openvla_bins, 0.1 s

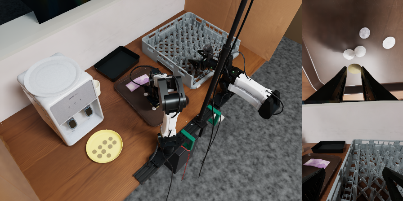R 253 -254 1371, -78 -46 44, 63 -61 48, 93. L 33 24 1335, -1 51 86, 81 -50 30, 23. Camera 1134, 1 -60 -80

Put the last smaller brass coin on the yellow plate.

128 128 128 128 128 128 255 128 128 128 128 128 128 50
